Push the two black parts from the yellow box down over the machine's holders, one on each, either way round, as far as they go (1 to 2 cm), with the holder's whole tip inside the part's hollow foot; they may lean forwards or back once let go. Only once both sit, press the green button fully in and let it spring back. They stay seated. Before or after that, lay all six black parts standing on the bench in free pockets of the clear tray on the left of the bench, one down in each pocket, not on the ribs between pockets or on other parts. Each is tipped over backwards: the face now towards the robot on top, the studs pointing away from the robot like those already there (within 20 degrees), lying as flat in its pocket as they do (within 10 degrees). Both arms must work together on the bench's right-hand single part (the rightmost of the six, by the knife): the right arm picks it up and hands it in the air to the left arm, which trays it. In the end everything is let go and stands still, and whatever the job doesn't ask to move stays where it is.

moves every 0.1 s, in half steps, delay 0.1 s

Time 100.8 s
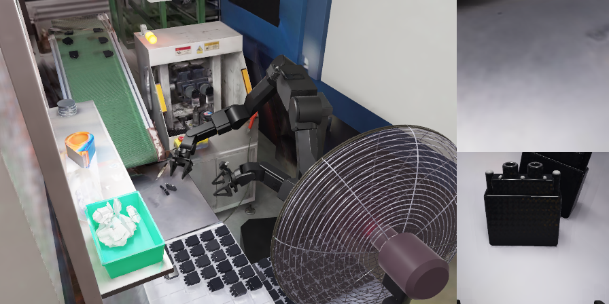C534 R436814656471554421406500534062e509758729 L485779592412547490489500599074e579759546

R501498494
R500498496
hold
hold
hold
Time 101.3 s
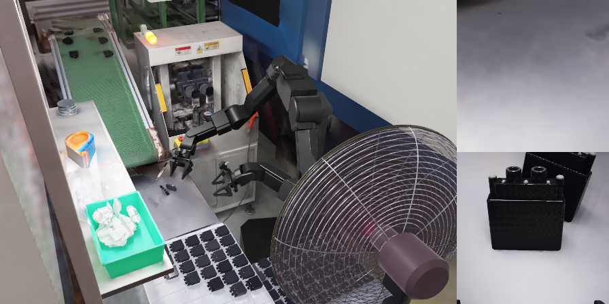C534 R436814655471553420406500534062e509758728 L485779592412547490489500599075e579759546

R496502483498502500505
R492504465494506501505
R492504449494504501505
R496506449
R491504469
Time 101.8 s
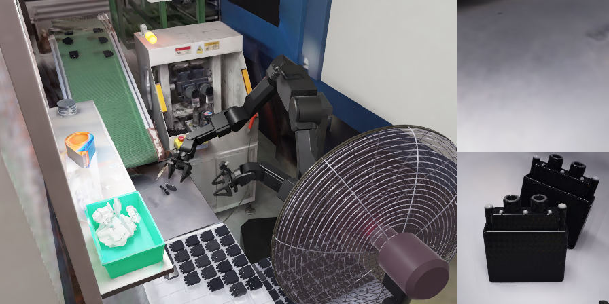C534 R434814648468551420407500536067e507758724 L485779592412547490489500599075e579759546

R492504485
R496508498
R502508500
R502506500
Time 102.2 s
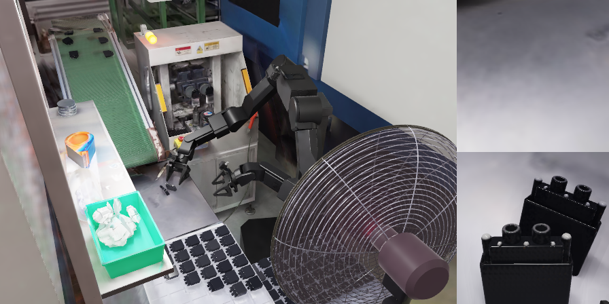C534 R433814645468551420407500537068e505757721 L485779592412547490489500599075e579759546

hold
hold
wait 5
R497500490
R493500477
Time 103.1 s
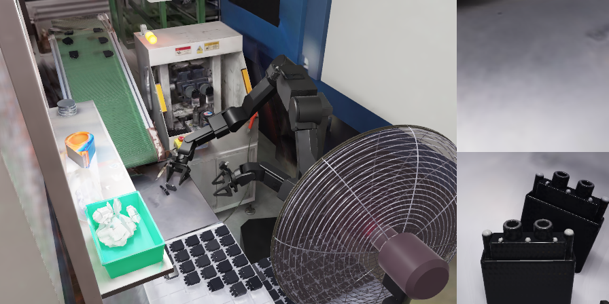C534 R433815645468551420407500537068e505757720 L485779592412547490489500599075e579759546

R490498467
R490498467
R493502477
R495506487500498498500
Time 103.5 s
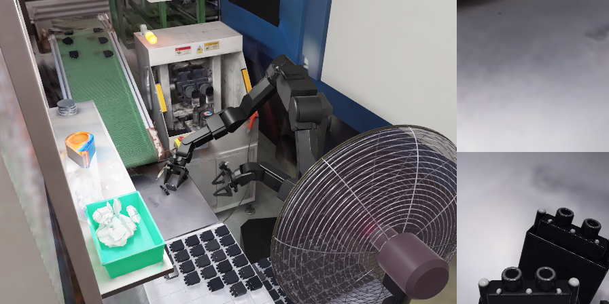C534 R431814639468550420407500536068e502754715 L485779592412547490489500599075e579759546

R498506496500498498488
R498506502502500498488
R502504502500502498474
R504504502500500498482
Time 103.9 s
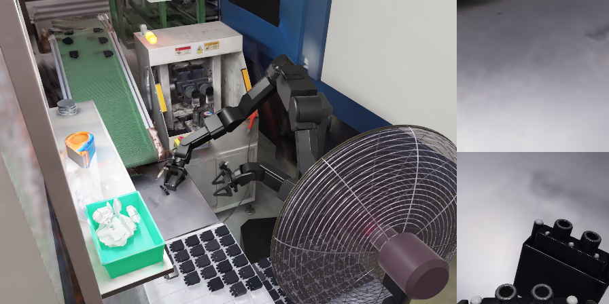C534 R430814638469551420407500536051e500753713 L485779592412547490489500599075e579759546

R504500500498500500490
R502502502498500500490
R517488496498500500490
R531474491
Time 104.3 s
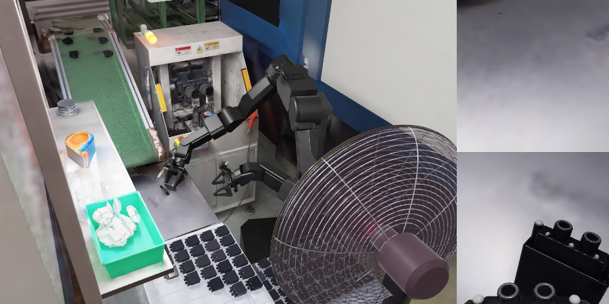C534 R430814637469552420407499536048e501754713 L485779592412547490489500599075e579759546

R553454476494500501490
R562454483
R560426485492504501490 L496502522485500508500
R555402490490506501490 L491504545468502514500
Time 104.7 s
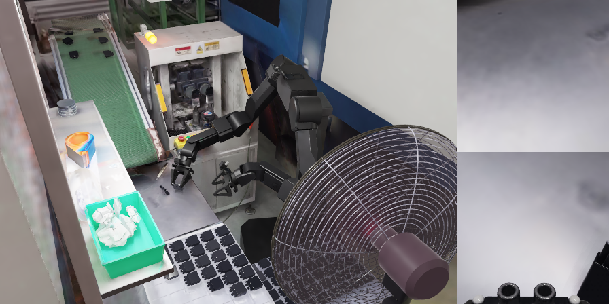C534 R440808633472554421406502535048e511763716 L484778592411545488488503599075e578760548

R533406496482520484490 L487528595456506515500
R515424496476534463490 L483534611439506523500
R505442491473540451490 L480548623435506521500
R512446479470540448490 L479550614431504520500
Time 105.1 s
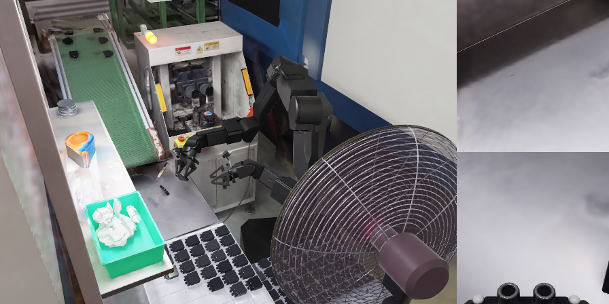C534 R445795633468554422417524551048e524772713 L481777609404519477486538592075e570769561

R508450487472544446490 L472548603433502521500
R505450493472544446490e538514448 L469546597437502521500e478536600
R505452493473538455490e522506462 L453540563458500511500e469520573
R506460497482530464490 L441534525480496500500
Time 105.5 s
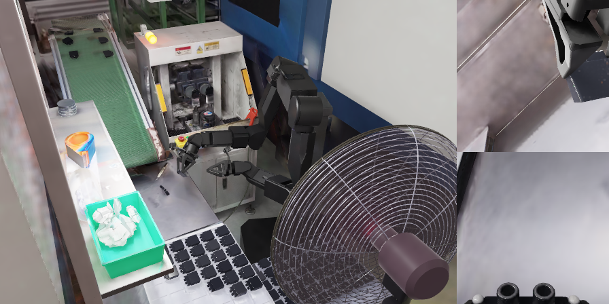C534 R445786630465554423454562564048e532776700 L476782631403490479478570568075e564777579

R508472497485524472490 L444510498488496503500
R509474489486516480490e503500492 L459502489494498501500
R504488500493508491490e494500515 L483508492
R501500512 L496504498
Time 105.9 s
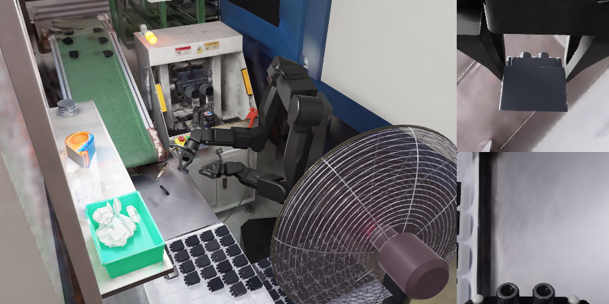C534 R447781628465553423477575562048e533776694 L468784632403488478477574563075e558778585

R496502514 L498502498
R497500512 L498502498
R497500512 L498502498
R497500510 L498502498
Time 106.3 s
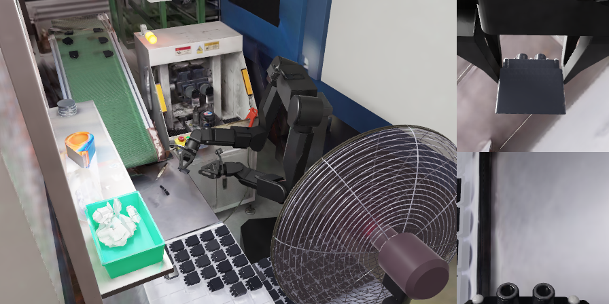C534 R447781628465553423477575562048e533776696 L468784632403488478477574563075e557778585

R499502508
hold
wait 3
L473496493
L447494486500498502500
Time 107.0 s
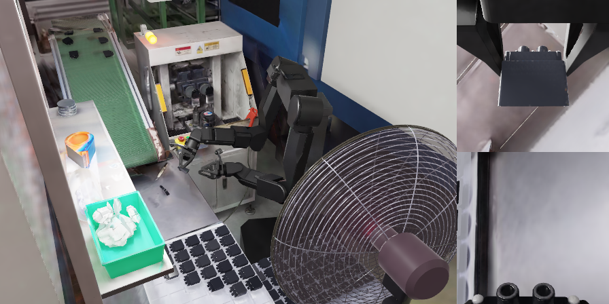C534 R447781629464553423476574563048e533776697 L467785632403489478478574563075e556777585

L430484482
L431488486
L455494493
L472498495
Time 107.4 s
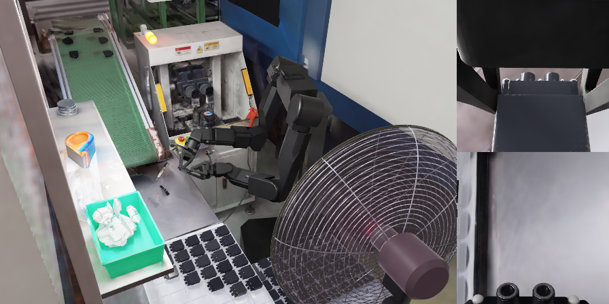C534 R447781629465553423476574563048e533776697 L454782629403487478476574563075e549775585

L490504499500500498479
L498502502500500500479
L500500502500500500472
L502500502500500500485
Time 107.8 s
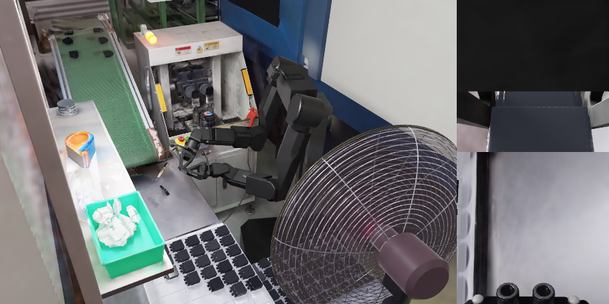C534 R447781629465553423476574563048e533776697 L452783628403488478476575562050e546774585

L502498502500500500490
L502498500500500500490
L502498500500500500490
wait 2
R498500498500500500514
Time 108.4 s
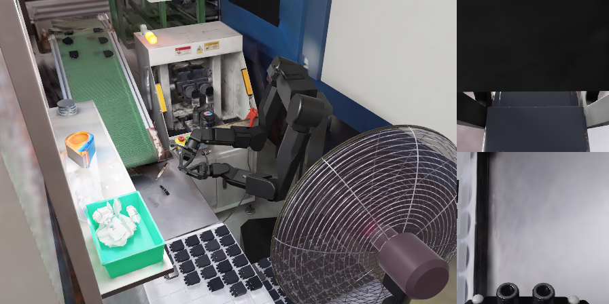C534 R447781629465553423476574563048e533776697 L452783628403488478477575562048e546774585

R498500498500500500509
R500500498500500500524e485496526
R500500498500500498517e480496534
R503494506504496500511 L494508483
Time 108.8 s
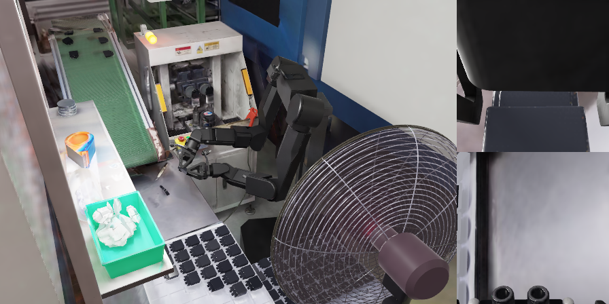C534 R447782630464554424478575563068e533776698 L452783628403489477477575562048e546774585

R503480508 L490516467
R507470513 L496510433
R510472519e491498543 L505500400
R504476539500502504500e487496563 L524490362504494498490
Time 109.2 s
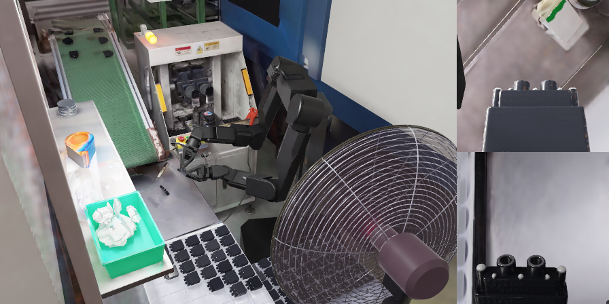C534 R448779632465554424477574563074e532776703 L451784623403489478477574564048e548773582

R499486558505498507500 L537486355513492495490
R485514543522492521500 L551490367521492492490
R475542523538484537500 L553492369529490489490
R472574515552482542500 L551488369529490491490e581468423
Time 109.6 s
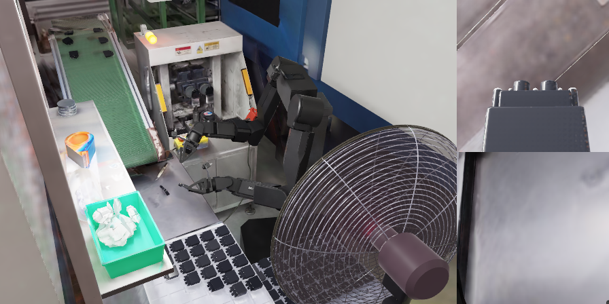C534 R447779641460557428466564569074e529775713 L457784595404498471477566571048e557768563

R465582510554482540500 L551484369527490491490e581462425
R465578506554480540500 L554488363529486489490
R465576508552480540500 L552484365527488491490
R466566502537488526500 L548482365527488491490
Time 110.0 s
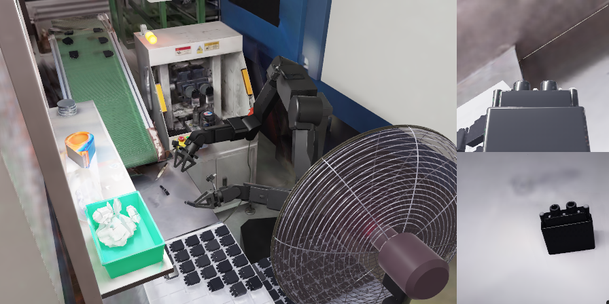C534 R440793643448566446441518579074e523771721 L467784568408514464475549583048e572760548

R466560496524494515500 L550486367525488491490
R471536489511498507500 L550484365525488491490
R478524485 L550486361525488489490
R488508483498500500505 L548482359523488489490e566426455
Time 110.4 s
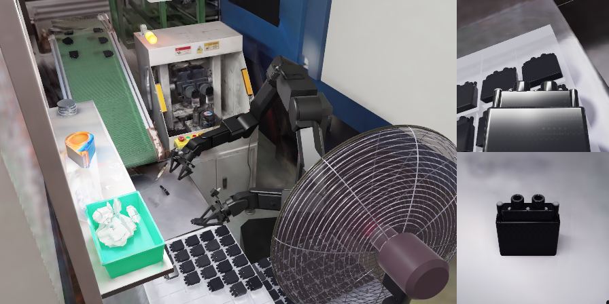C534 R435803644443568454437499577074e518767721 L476784543413531462471530591048e584747536

R494500485 L549484357523488489490e561428463
R493494491 L551492353525484489490
R493494493 L556496343522484484490
R493494493 L552494341522484484490
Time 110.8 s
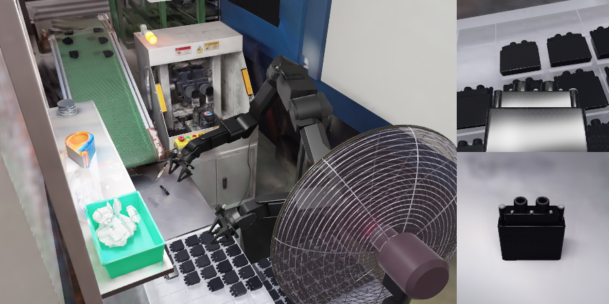C534 R434804643444568454436499577078e517767720 L485782519418546466467511594048e595734528

R494496495 L550496341520482486490
L535524371514484487490e497482492
L521550404507488491490
L502558444504492496490
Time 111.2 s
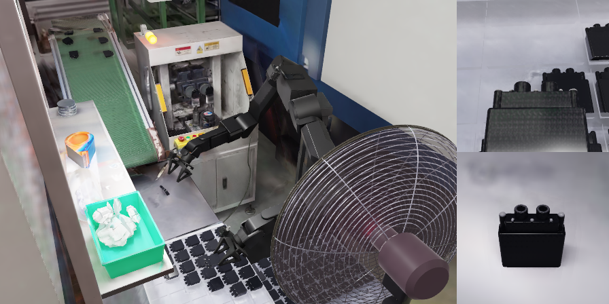C534 R434803642443568454436499577078e516766719 L491782494424557468461501592048e597724524

L497568471504494496490
L499556490502496496490
L501536492
L502516496
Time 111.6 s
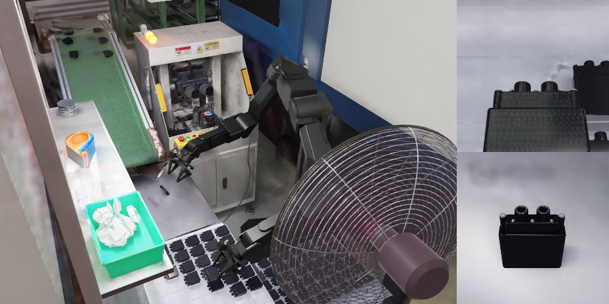C534 R434803642443568453436499577078e516766719 L490791489426558467459500591048e592729526

L500510496
L502508500
L502510500
L502510502
L502510502
L502508502
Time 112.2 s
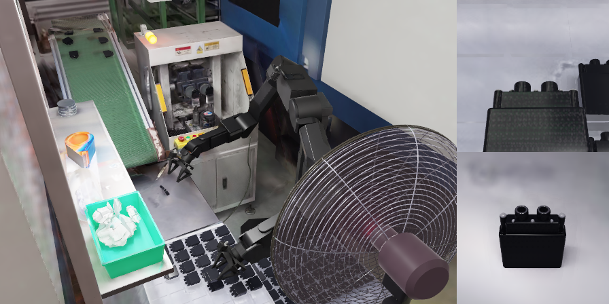C534 R434803642443568453436499577078e516766719 L490792488426558466458500591048e592729526

L502504500
hold
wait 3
L477512491
L456522483
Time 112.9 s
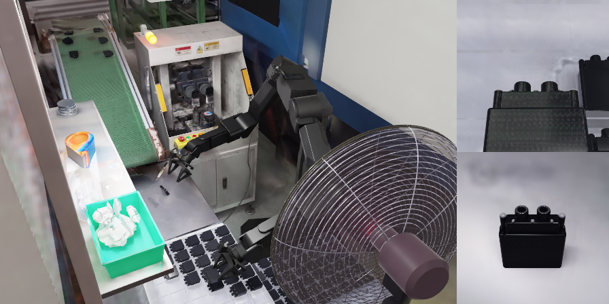C534 R434803642443568453436499577078e516766719 L490793488426559466459500591048e590731526

L444532477
L451542474
L470550476
L484550480
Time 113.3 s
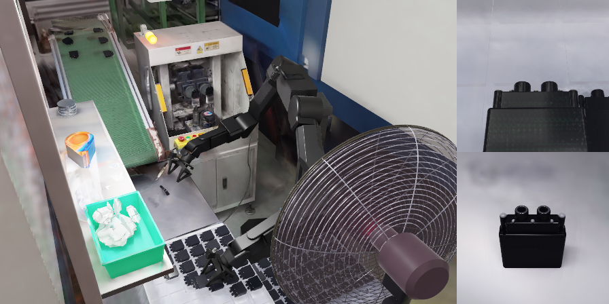C534 R434803642443568453436499577078e516766719 L479798485425558467460500592048e580736528

L499540488
L503526490
L500508496
hold
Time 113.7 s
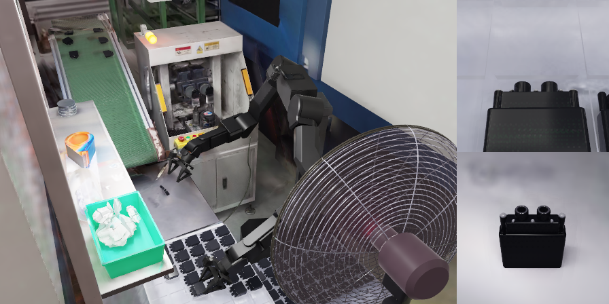C534 R434803642443568453436499577078e516766719 L478804483426559466458500591048e574739530

hold
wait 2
R485512488 L498502502502502500509
R470524478
R461538467 L500500498500498500514
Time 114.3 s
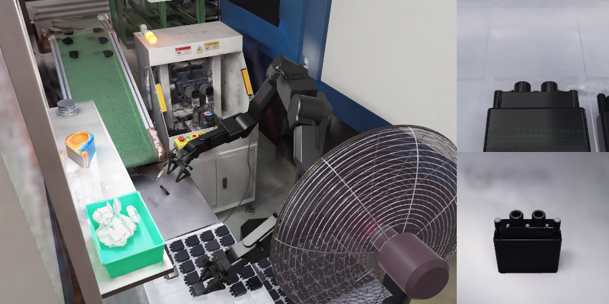C534 R431804641442567453437499577078e514765718 L477804483426559467459499591048e574739530

R462544459 L502500500500500500507
R468548466 L500498504
R473546475 L502498500
R484536484 L502490498
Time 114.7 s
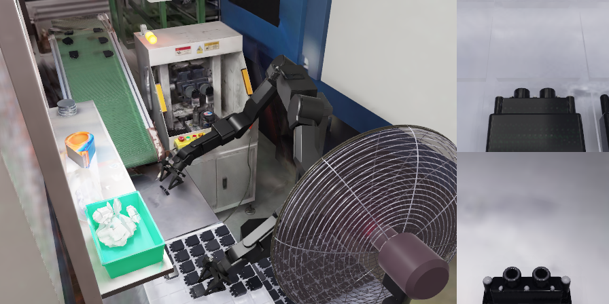C534 R423810634442566452436500577078e507760709 L478804483426559467458499591056e573739530

R493528491 L504484496
R501516494502498498478 L504474496498500500509
R502508496500498498478 L509474495500500500509
R503500494500498500469 L504450504500502502506
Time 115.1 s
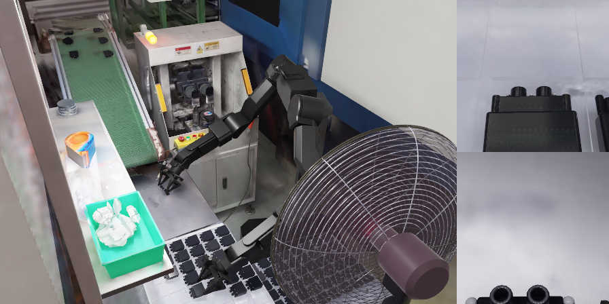C534 R421814633443568453437500577061e504757704 L478804484427560467458499591060e575738529

R501498494500498500484 L497430512
R501498494500500500490 L493418545489506505500
R501498494500500502490 L494418572483508508500
R509470495500498500490 L492448622479516510500
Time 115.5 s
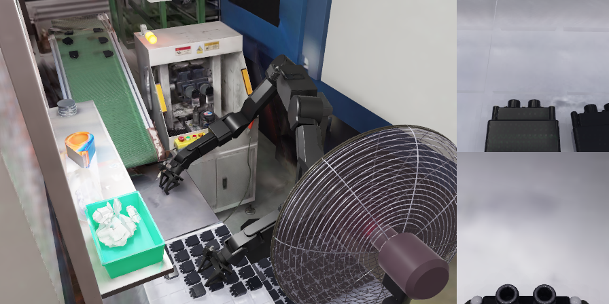C534 R421814633443568453436500577048e504757705 L478794488427558464457502590063e580736528

R514444500e510510533 L489470648474518513500
R522406499488502501490 L490484660476520513500
R537408514485504494490 L492502674481520510500
R559426511467510476490 L499506671481518510505e513566546
